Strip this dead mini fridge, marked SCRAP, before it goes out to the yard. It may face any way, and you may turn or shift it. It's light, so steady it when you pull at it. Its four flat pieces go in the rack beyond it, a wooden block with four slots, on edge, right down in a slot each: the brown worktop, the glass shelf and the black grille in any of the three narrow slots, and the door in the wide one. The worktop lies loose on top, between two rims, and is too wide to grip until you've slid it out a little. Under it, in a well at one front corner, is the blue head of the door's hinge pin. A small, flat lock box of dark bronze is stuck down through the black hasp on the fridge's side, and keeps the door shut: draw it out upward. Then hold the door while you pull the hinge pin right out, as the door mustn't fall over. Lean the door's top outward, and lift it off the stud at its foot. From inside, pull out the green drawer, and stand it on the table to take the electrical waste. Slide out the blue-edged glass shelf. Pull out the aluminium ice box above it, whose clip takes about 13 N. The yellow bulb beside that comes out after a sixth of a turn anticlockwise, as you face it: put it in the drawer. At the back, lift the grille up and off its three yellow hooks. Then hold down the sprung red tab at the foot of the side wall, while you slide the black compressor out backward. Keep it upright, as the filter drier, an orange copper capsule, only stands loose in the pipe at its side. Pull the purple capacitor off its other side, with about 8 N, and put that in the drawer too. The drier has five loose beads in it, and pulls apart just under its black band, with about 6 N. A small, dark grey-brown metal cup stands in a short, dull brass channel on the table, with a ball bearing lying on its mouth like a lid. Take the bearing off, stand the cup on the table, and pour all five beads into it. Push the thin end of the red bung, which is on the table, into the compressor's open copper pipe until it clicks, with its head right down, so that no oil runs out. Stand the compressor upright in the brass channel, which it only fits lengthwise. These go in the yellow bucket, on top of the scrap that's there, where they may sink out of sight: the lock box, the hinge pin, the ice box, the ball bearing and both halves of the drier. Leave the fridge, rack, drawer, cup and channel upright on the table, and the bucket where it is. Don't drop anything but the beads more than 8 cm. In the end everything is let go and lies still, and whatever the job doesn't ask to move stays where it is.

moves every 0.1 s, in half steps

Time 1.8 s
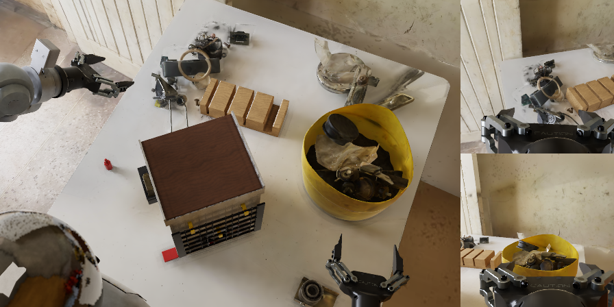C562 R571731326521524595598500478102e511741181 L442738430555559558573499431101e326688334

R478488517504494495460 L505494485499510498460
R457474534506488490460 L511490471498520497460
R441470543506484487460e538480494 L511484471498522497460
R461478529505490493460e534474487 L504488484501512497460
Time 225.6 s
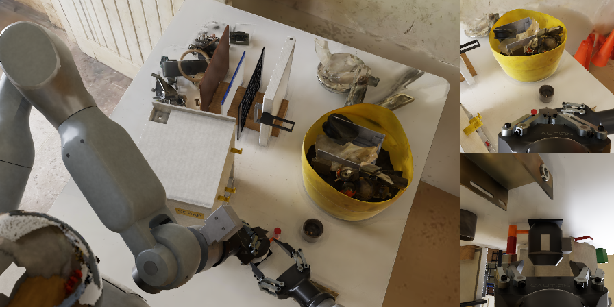C562 R521771332443537573421500438076e574681210 L524739330556574536554500416000e431652371

R490520519
R485518522
R487510514500498500460
R498504504500498500460
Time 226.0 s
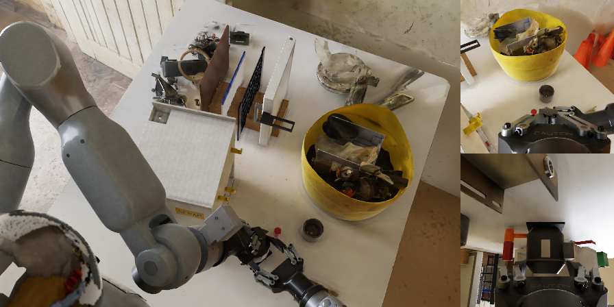C562 R518774335442537572422499437062e577680219 L524739330556574536554500416000e431652371

R504500502500500500460
R503500501500500500460
R503500501500500500460
R503500501500500500460
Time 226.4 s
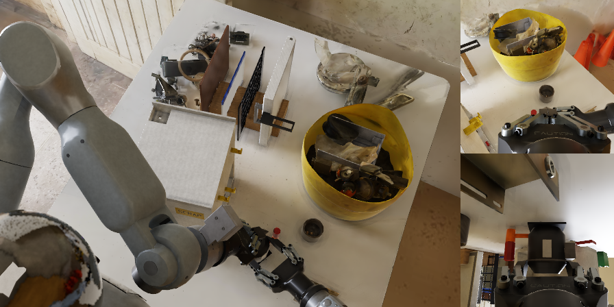C562 R518774335442537572422499437060e576681217 L524739330556574536554500416000e431652371

R508456498502504499490
R510410494502508499490
R521416493510522501490
R532450487516534500490
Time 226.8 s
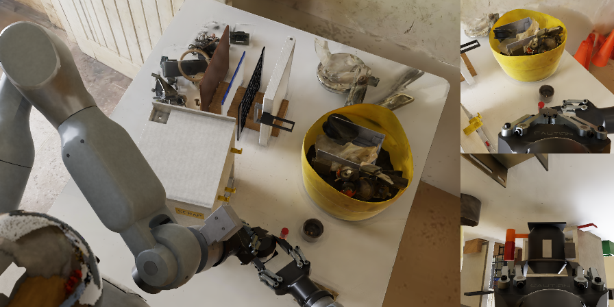C562 R523764332451536579415501447060e567685197 L524739330556574536554500416000e431652371

R539482471510538501490
R534486467509538504490
R536484470511538503490
R535484469510538501490
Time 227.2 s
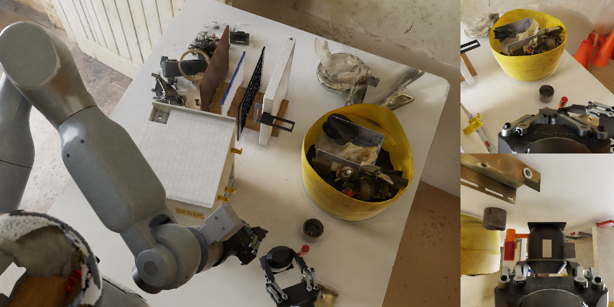C562 R532762325476531592404503473060e550691179 L524739330556574536554500416000e431652371

R534488467510538501490
R534486467511538503490
R535488464509538504490
R536488466510538501490
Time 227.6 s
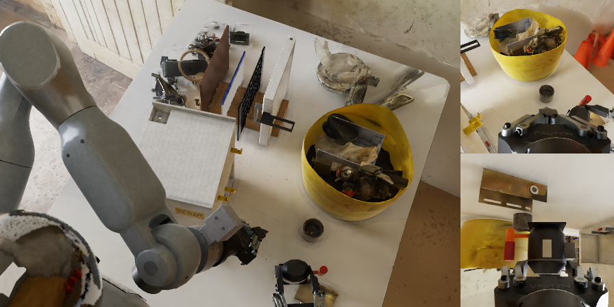C562 R541761318503525597400503502060e536692169 L524739330556574536554500416000e431652371

R534488467510538501490
R534488467511538503490
R519488485507522500490
R516490488505518501490
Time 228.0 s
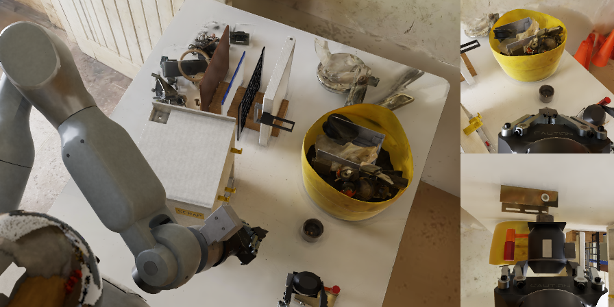C562 R547760312524521595403502524060e526695164 L524739330556574536554500416000e431652371

R525486483507524500490
R524488482507524500490
R512488493506512499490
R508496498504508500490e475520496
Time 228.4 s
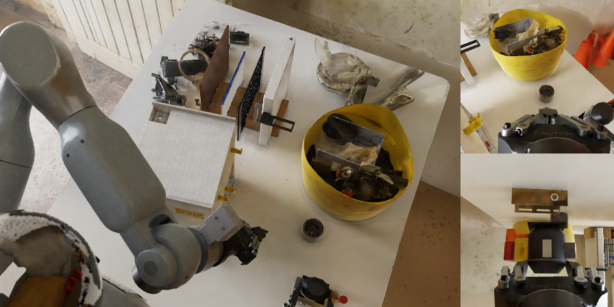C562 R550760308536518592407501536060e519698162 L524739330556574536554500416000e431652371

R509504495504508500490e473524497
R510508494504508500490
R511506496504508500490
R511506496503508498490
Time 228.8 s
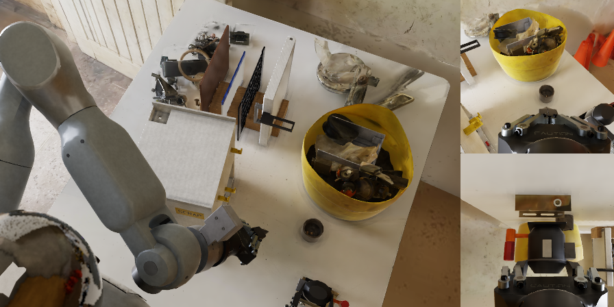C562 R552762307541517590409500542060e515702162 L524739330556574536554500416000e431652371

R509506495502508499490
R510504497503506501490
R504498500
R503496501
